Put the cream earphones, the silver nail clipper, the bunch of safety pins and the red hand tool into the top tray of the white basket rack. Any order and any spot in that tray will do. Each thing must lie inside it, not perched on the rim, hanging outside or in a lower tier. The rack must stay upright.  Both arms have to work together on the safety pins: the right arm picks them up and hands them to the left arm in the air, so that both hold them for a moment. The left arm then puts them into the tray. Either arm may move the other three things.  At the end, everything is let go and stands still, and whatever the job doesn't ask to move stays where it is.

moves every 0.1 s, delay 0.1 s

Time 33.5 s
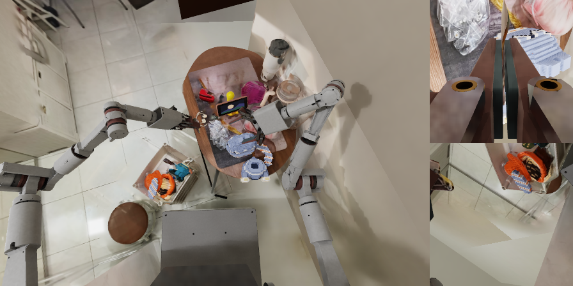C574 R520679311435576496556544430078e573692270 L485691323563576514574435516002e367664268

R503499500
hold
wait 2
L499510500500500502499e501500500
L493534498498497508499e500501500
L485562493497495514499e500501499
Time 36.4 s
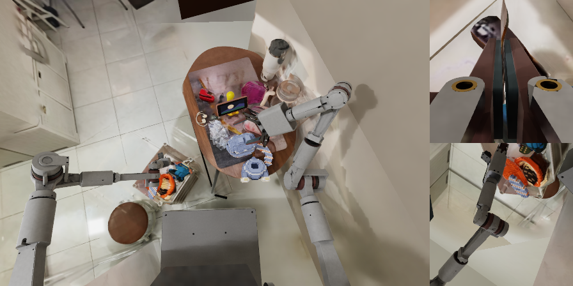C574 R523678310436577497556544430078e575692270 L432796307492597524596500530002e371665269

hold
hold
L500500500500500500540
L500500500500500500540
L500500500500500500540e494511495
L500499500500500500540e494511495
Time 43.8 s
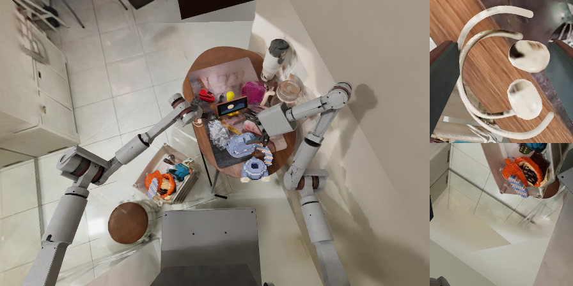C574 R523678310436577497556544430078e575692270 L482725348515596524595493471051e406667274

L499496500
hold
hold
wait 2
L499501500500501501490e500499500
L496503499500505501490e496499500
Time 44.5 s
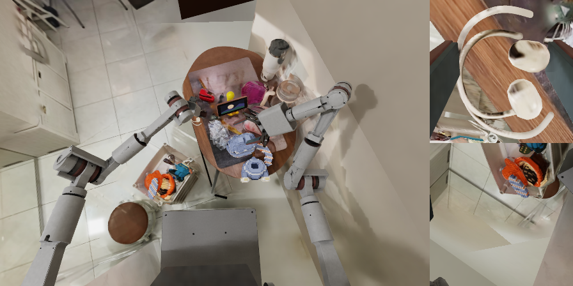C574 R523678310436577497556544430078e575692270 L481722348515596525595493471051e404666274

L492504498501510502490e488500500
L486507496502514504490e483500500
L482510494502517504490e478501499
L478513492501520505490e474501499
L476515488501523506490e472500498
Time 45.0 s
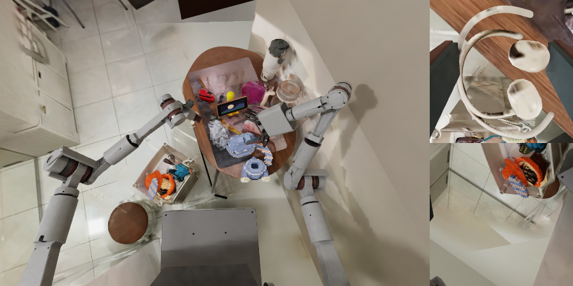C574 R523678310436577497556544430078e575692270 L475725346516596523585499447051e396666274

L474517485501524506490e469499497
L471519483500525506490e467499495
L470520479500526506490e466499494
L470520476499526505490e466499493
L469521474498526505490e467498492
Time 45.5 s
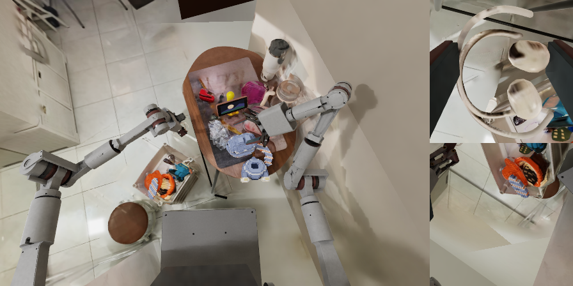C574 R523678310436577497556544430078e575692270 L461735335515597516549507413051e379666271

L471521472498525504490e468498491
L472519472498523503490e470498490
L474517473498520502490e473497490
L478515475498517502490e478497491
L482512479498514502490e483498493
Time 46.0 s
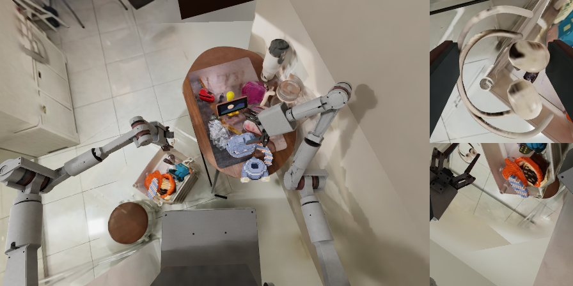C574 R523678310436577497556544430078e575692270 L448745320515599506505505400051e364665267

L487509484498510501490e487499494
L492505491499505500490e492499496
L497502497e497499499
hold
hold
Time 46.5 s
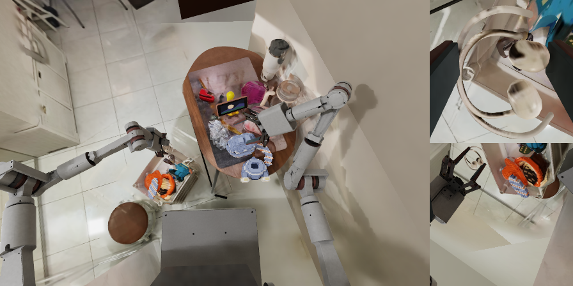C574 R523678310436577497556544430078e575692270 L443748314515599502493503400051e359664264

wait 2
L500508498499501500490e501500500
L502527493498503500490e503501501
L502550488497505499490e505501502
L498566484496506499490e507501503
L488572484497506501490e509501504
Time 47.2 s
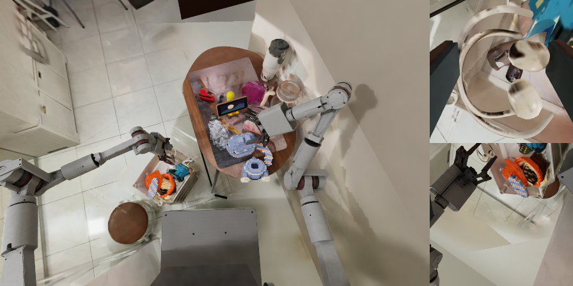C574 R523678310436577497556544430078e575692270 L444759312516599499488501401051e360664265

L480570486499505502490e509500504
L475561490501504502490e507499504
L475546495502504502490e506499503
L482527498501503502490e504500502
L493510500e502500501
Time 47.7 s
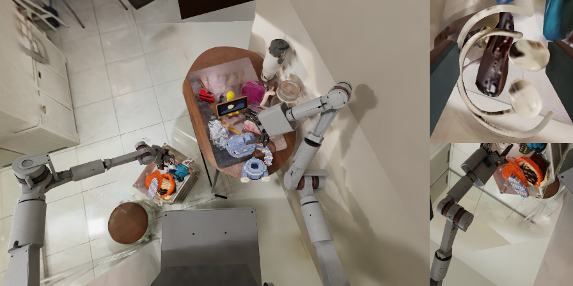C574 R523678310436577497556544430078e575692270 L434795305514599497478500402051e364664267

hold
hold
hold
hold
L500500500500500500514
L500499500500500500511
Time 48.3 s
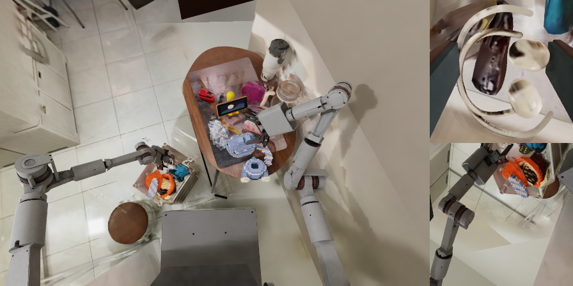C574 R523678310436577497556544430078e575692270 L433796306514599497478500402051e364665267

L500499500500500500509e494509495
Le494510495
hold
hold
hold
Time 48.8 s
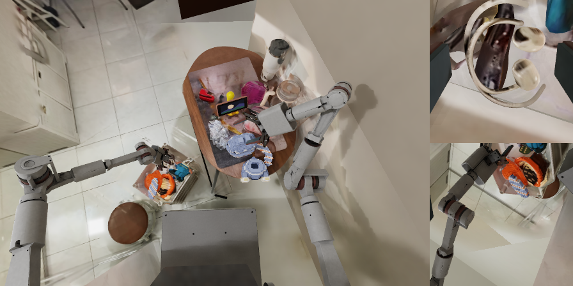C574 R523678310436577497556544430078e575692270 L433796306514599497478500402060e364666266

hold
hold
hold
hold
hold
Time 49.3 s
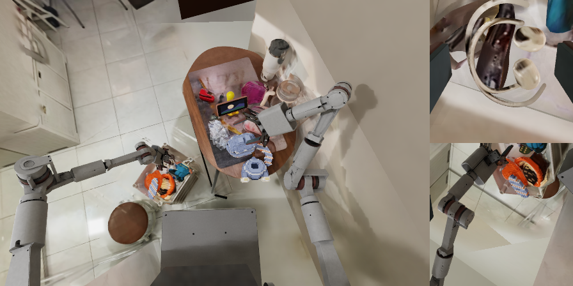C574 R523678310436577497556544430078e575692270 L433796306514599497478500402060e363667266

L502496499e498500499
L507484497498499499500e495500498
L513468496497499498500e492499497
L516452496497499498500e490497496
L516439498497500498500e488496495
L511430502e487496494
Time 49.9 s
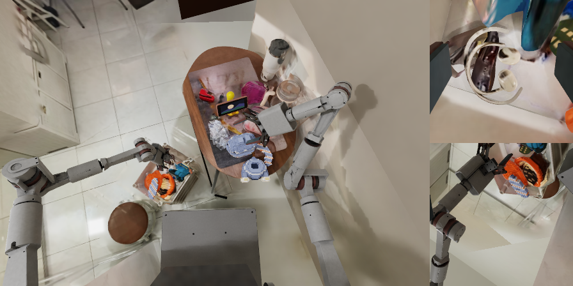C574 R523678310436577497556544430078e575692270 L438780303515599492478495403060e360666264

L504425504e486495494
L496425505502500499500e486494494
L490430506504500500500e487494494
L486440506504500501500e490495495
L487454505503500501500e493496497
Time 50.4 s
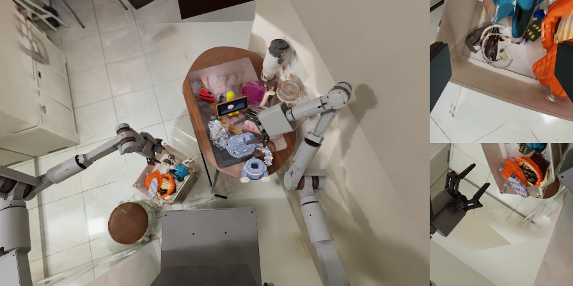C574 R523678310436577497556544430078e575692270 L437741304515599494477497403060e353664261

L492473503503500501500e496497498
L498490502e498499499
hold
hold
hold
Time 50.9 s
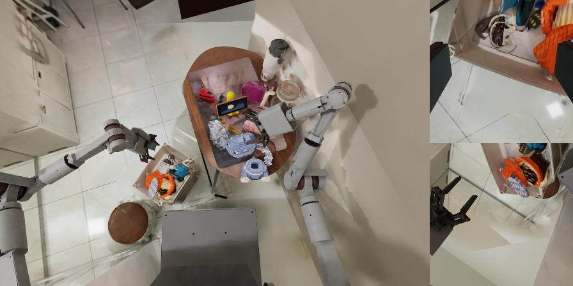C574 R523678310436577497556544430078e575692270 L434731305514599497477500403060e351663260

hold
L500500500500500500460
L500500500500500500460
L500500500500500500460e503513499
L499500500500500500472e503513499
L501501499499500499488
